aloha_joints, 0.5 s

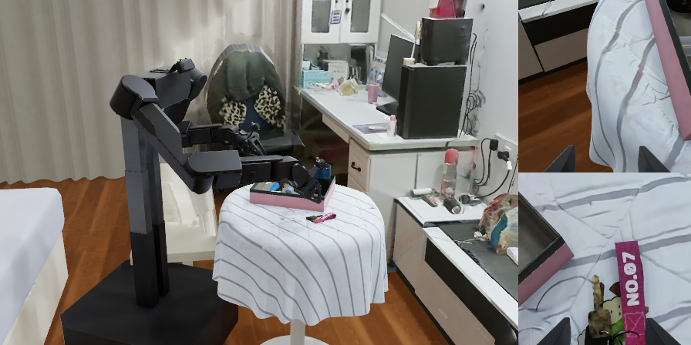R joints -56 17 62 -61 -52 11 51, 601 -25 80, 41 44 -80, 75 -66 1, 42. L joints -32 -17 22 126 26 -6 -38, 274 342 93, 87 2 -50, 2 -100 -1, 36. Camera 993 -1662 788, -32 88 -34, 94 34 0
[-0.559, -0.298, 0.379, 2.191, 0.459, -0.104, -0.670, 0.36, -0.972, 0.292, 1.080, -1.072, -0.915, 0.189, 0.884, 0.42]

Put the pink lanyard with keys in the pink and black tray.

[-0.559, -0.298, 0.379, 2.191, 0.459, -0.104, -0.670, 0.35, -0.958, 0.262, 1.087, -0.988, -0.895, 0.169, 0.843, 0.42]
